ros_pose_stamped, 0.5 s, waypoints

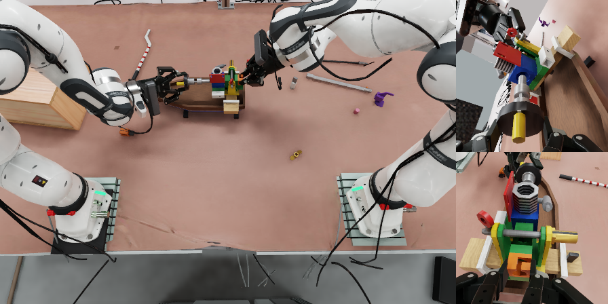R 411 -58 170, 1 71 -71, 100 -1 0, 29. L 414 160 161, 41 -88 -23, -51 -1 -86, 56. Camera -225 8 1027, 37 -1 -93, -2 -100 0
right_pose: {position: {x: 0.4115, y: -0.0575, z: 0.1704}, orientation: {x: -0.658, y: -0.648, z: -0.271, w: 0.270}}
right_gripper: {position: 0.0289}
left_pose: {position: {x: 0.4138, y: 0.1598, z: 0.1608}, orientation: {x: 0.348, y: -0.702, z: 0.621, w: 0.015}}
left_gripper: {position: 0.0564}

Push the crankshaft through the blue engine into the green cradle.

right_pose: {position: {x: 0.4115, y: -0.0576, z: 0.1703}, orientation: {x: -0.659, y: -0.648, z: -0.271, w: 0.270}}
right_gripper: {position: 0.0004}
left_pose: {position: {x: 0.4186, y: 0.1369, z: 0.1582}, orientation: {x: 0.345, y: -0.701, z: 0.624, w: 0.019}}
left_gripper: {position: 0.0164}
